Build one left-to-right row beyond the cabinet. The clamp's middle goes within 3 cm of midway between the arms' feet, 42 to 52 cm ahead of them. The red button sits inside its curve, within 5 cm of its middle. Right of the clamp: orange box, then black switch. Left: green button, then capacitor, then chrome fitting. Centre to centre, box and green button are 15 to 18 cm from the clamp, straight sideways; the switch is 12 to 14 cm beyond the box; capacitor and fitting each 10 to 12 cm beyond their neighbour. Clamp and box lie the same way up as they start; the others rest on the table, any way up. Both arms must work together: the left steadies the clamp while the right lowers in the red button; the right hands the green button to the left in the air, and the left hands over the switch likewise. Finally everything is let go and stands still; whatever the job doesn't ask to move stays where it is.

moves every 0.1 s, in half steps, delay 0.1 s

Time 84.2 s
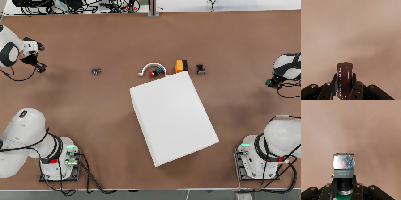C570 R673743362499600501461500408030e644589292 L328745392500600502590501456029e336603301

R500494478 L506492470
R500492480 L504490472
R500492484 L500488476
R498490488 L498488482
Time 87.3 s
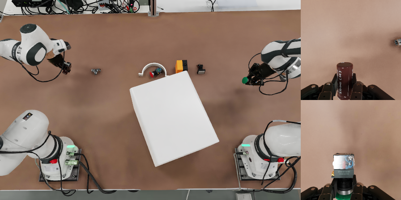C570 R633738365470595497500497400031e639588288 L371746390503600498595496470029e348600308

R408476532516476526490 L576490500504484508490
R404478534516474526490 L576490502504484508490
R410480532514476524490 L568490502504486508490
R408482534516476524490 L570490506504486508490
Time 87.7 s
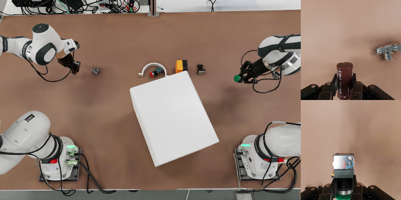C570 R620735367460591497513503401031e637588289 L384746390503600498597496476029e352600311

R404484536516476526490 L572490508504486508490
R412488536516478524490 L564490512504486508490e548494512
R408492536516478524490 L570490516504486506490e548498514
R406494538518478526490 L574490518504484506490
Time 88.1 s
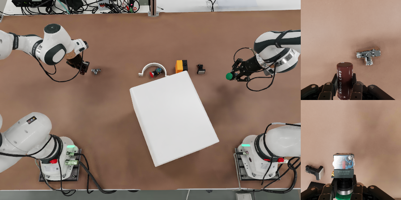C570 R608731369450587498524511403031e636588289 L396746390503600498598497481029e357600313

R410496538516480524490 L570490518504486506490
R408496540518478524490 L576490518504484506490
R404496542520478526490 L580492516502484504490
R410496540520480524490 L574496516502486504490
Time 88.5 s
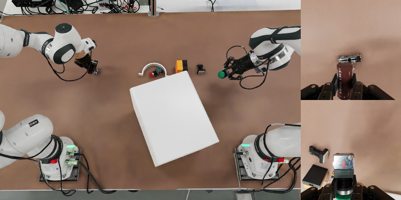C570 R595729372441581497533521408031e634589292 L409745390502600499599498487029e363600316

R408496540520482524490 L580500516500486504490
R404496542520482526490 L584504516500484502490
R408496540520482524490 L578506518500486502490
R406496542522482526490 L582514518500486502490
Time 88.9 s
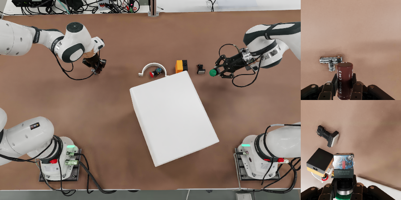C570 R582727374433575497539532414031e632590296 L421744391501600500600499493029e367601318

R402496542524482526490 L582520520500486502490
R410496540522486526490 L574522522502486504490
R406496542522486526490 L558544522502490504490
R402496542524486526490 L542564520502492504490
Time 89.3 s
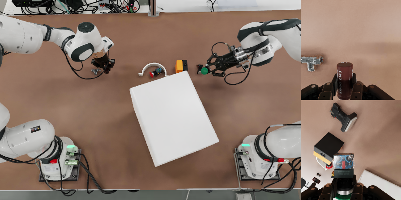C570 R570725376426567497543544421031e630592301 L433746391502600499600498499029e371605323

R414498540522488524490 L524566520502494504490
R414498540522490522490 L514562520502494502490
R416498540522490522490 L510552522
R414496540524490524490 L508540522
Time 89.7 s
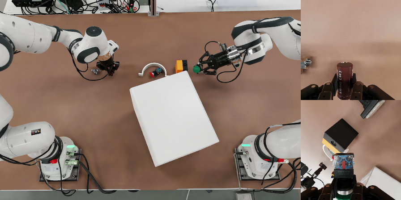C570 R558724378420560496544555429031e628594305 L435754391501600497600499500029e373610329

R410496540524490524490 L506530520506498502490
R410496542526492526490 L506520520506498502490
R408498542526492526490 L506516518506498502490
R404496544528492526490 L506510518506498502490
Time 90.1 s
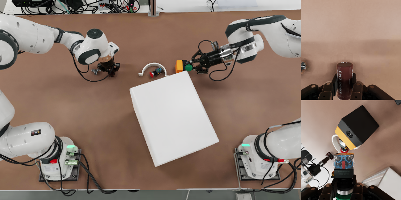C570 R546721381415552496543566438031e625597310 L435758391501600497600499501029e373612331

R398496544528492528490 L506508518506498502490
R406498544526494526490 L506506518506498502490
R402498544528494526490 L506506518506498502490
R400498546528496526490 L506508516506498502490
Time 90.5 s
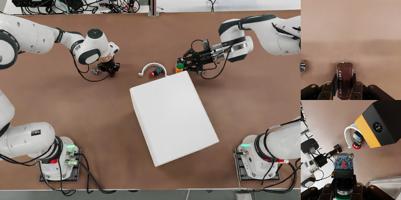C570 R534720383410543495539577450031e623600315 L435758391501600497600499501029e373613332

R408496544526498526490 L506508516506498502490
R410498544526498526490 L506508512504498502528
R412498544526498526490 L506506508502498502528
R412496544526500526490 L502500506502500500528
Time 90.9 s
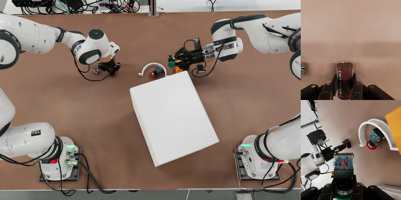C570 R521718385406533495533586461031e619605320 L436759393500600499600500502036e373613332

R410496546526502526490 L500496504502500500521
R404496546528502526490 L496468500500500500508
R398496546530502528490 L496444498
R414498544526504524490 L494438496
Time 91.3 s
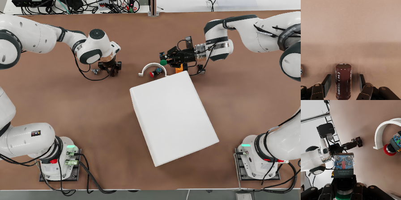C570 R509715388403524495524593473031e616610325 L437758394501600500600499502057e373613332

R420500544524504524490 L488414490e498444444
R426500544524506522490 L480398486e500432428
R436500542520506520490 L478402484
R434498542520508522490 L474424480498504506500
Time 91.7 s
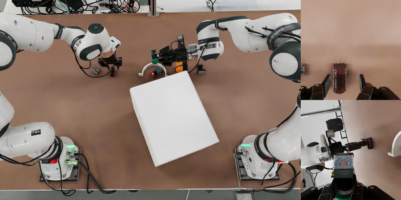C570 R499714389401516494517597483031e613615329 L439748397502600501600498503057e373610329

R434498542520508522490 L474454474498504504500
R436498542520510520490 L474478468496504504500
R442502540518510518490 L476490464494502502500
R450502538514510516490 L476492466494502502500
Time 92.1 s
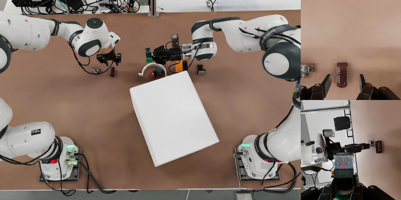C570 R491713391401510494510599491031e610619332 L439743397500600502600500503057e374606325

R458502536512510516490 L478490470494502500500
R466502536510510514490 L480488476
R470504534510510514490 L484486484
R470504534508510512490 L490488492
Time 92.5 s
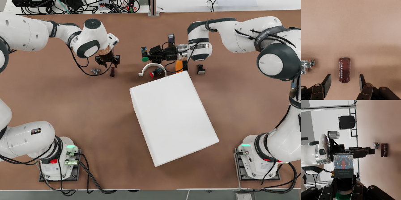C570 R487712392400506494506600496031e608623334 L436743394501600499600499502057e373605324

R470504534508512512490 L498492496
R470504532508512512490 L504498500
R476504530508512510490 L506502502
R482506530506512510490 L504504502
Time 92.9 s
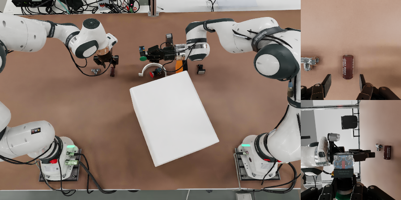C570 R484712392400504494504600498031e607624334 L435741393500600500600500502057e373603322

R488506530504512508490 L504504504
R490506530502512508490 L504504504
R492506528502510508490 L504504504
R492506528502510508490 L504504504
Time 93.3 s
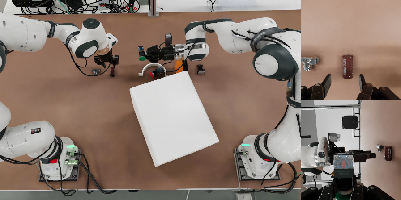C570 R483712393400503495503600499031e607625335 L435741393500600500600500502057e373603322

R494506524502510506490 L504504504
R496506518502506504490 L504504504
R498502510 L504504504
R502498506 L504504504
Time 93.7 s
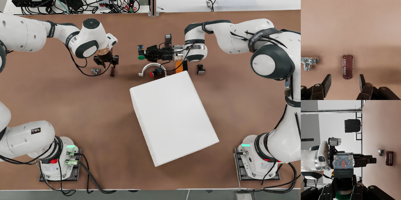C570 R482713396400500498500600500031e606627336 L435741393500600500600500502057e373603322

R504496504 L504504504
R504496500 L504504504
L504504504
R502500496 L504502504
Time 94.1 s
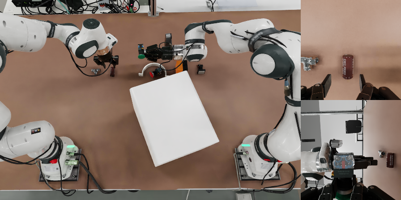C570 R482713397400500499500600500031e607628337 L435742393500600500600500502057e373604322

R500500494 L504502504
R502500496 L502500502
R502500496
R502500496
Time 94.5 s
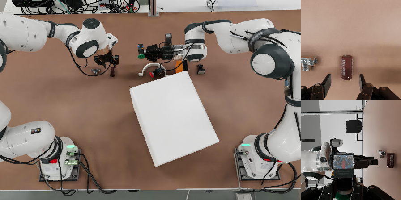C570 R482713397400500499500600500031e607628337 L436742393501600499600499502057e373604322

R502500496
R502498496
R502498496
R502498496 L506474504502500490522
R502498494 L516448506502500480522
R502498494 L524414510502500464522
R502500494 L520386512502500456509
